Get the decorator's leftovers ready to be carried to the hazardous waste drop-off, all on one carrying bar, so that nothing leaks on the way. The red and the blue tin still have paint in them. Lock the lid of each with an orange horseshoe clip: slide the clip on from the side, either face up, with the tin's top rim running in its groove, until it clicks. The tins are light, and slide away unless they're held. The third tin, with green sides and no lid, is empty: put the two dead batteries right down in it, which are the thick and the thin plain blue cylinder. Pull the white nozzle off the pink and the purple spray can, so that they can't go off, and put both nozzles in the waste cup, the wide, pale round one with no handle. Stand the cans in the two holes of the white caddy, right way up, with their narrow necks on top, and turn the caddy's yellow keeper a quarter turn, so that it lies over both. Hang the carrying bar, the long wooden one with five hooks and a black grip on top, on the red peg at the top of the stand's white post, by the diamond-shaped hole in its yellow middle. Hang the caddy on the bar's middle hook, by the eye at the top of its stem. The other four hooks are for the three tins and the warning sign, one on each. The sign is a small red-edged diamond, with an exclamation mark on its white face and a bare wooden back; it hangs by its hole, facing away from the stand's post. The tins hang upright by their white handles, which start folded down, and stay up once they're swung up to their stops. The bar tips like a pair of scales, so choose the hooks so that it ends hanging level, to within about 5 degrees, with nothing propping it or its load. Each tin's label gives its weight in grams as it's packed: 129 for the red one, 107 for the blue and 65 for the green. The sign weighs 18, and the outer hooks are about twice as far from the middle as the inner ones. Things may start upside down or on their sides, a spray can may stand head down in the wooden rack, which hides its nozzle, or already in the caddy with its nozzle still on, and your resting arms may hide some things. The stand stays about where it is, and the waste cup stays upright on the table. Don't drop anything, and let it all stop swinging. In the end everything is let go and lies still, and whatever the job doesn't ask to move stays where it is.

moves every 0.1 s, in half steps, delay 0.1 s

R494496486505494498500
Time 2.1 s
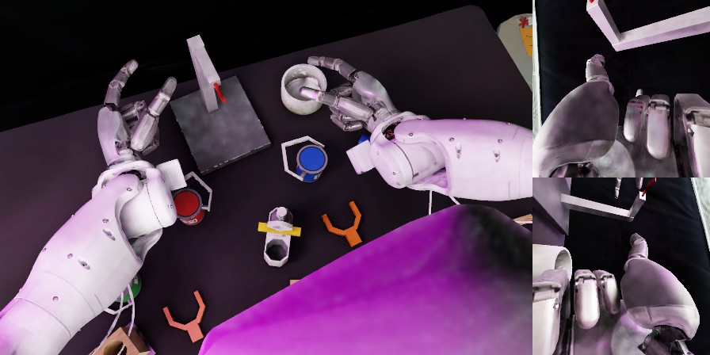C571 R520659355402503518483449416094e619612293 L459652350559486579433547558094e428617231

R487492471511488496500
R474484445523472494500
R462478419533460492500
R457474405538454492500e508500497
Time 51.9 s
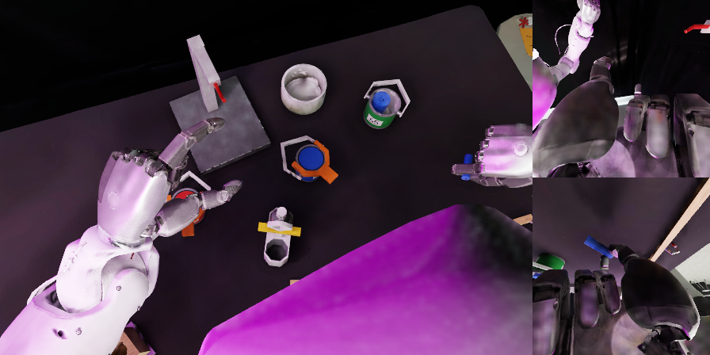C571 R596686321480597515586525456011e649583272 L486628309580528554476432570072e419614202

R466480541479556552492
R466480541481556553492
R466482541480556555492
R465482541478556554492
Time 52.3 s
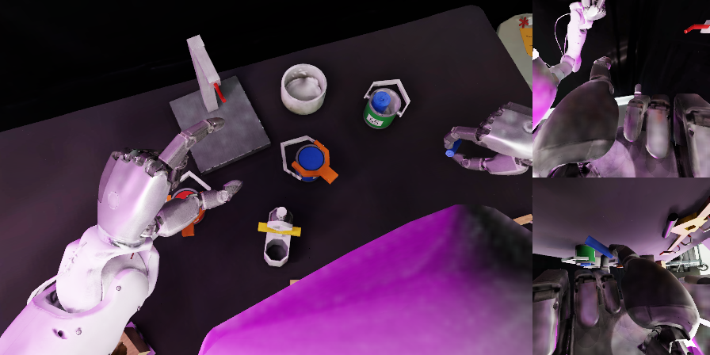C571 R587681331447583517543543421011e646587277 L486628309580528554476432570073e419614202

R465480539478556554492e496542498
R465480539480556555492e504554482
R467482540480558555492
R467484540478558554492
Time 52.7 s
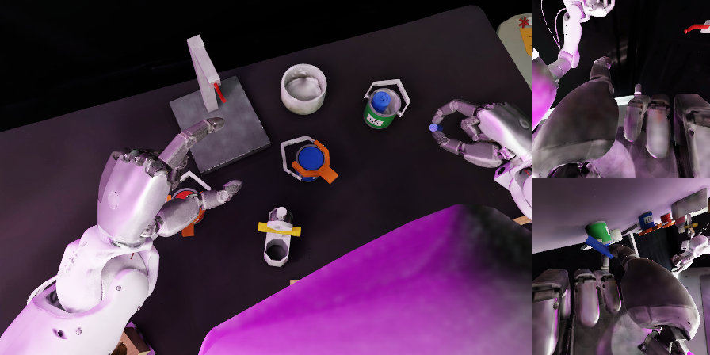C571 R577675340427560533488536407011e645597276 L486628309580528554476432570073e419614202

R468482542476562557492
R466480546474568563492e485632421
R470478552470576570492e457664397
R479480552470576570492e430672392
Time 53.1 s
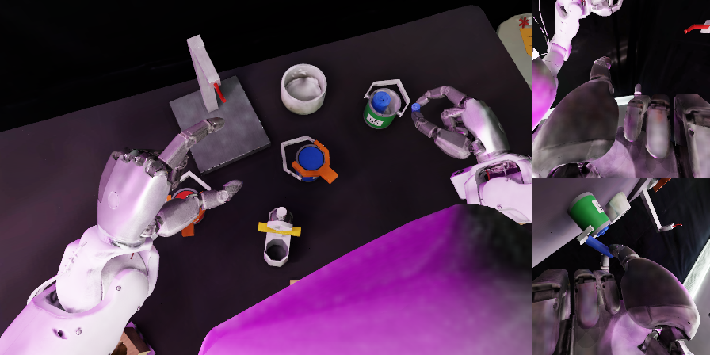C571 R567670349424540552449513415011e643615267 L486628309580528554476432570073e419614202

R491484549472574566492e402664396
R503494530477554547492e414612426
R496500509489524523492
R495496506498508508492
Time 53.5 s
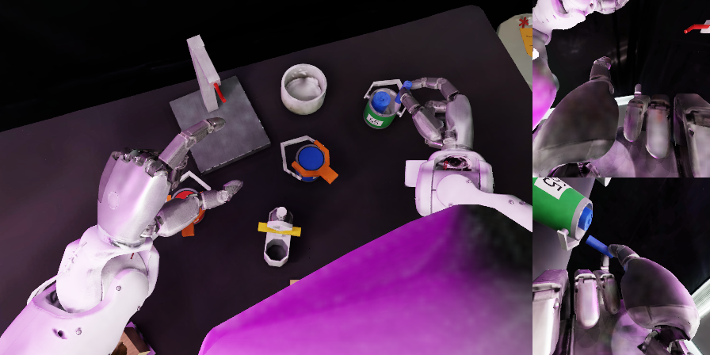C571 R564666358439525575421477443010e630640252 L486628309580528554476432570073e419614202

R498498504
hold
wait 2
R499502497498498499492
R501508494494498499492
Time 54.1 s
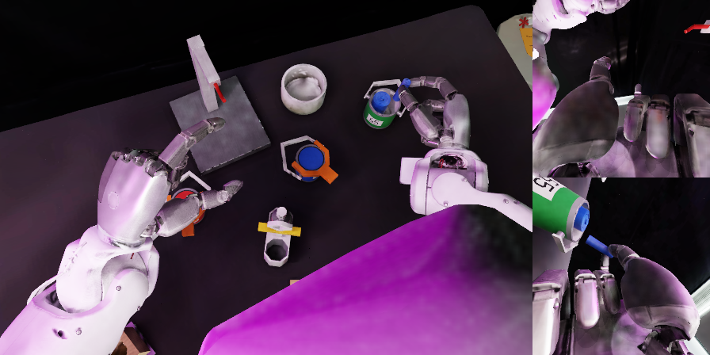C571 R563665358439524576421475445010e627642251 L486628309580528554476432570073e419614202

R499522493e483518476
R496530494e466530465
R493534492
R495532493
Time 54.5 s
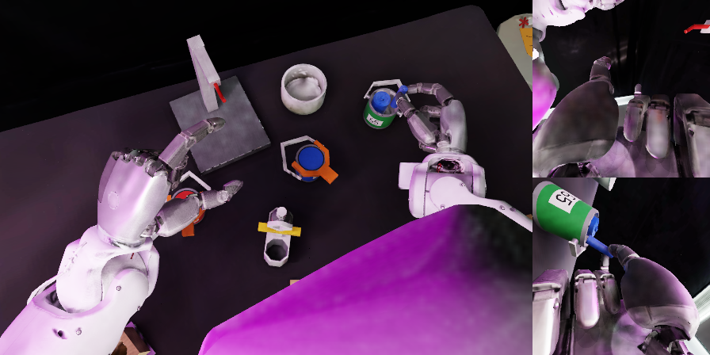C571 R563670357439526575421474445010e624645247 L486628309580528554476432570073e419614202

R496528494
R495524496e464524469
R497514496e469520472
R497506496
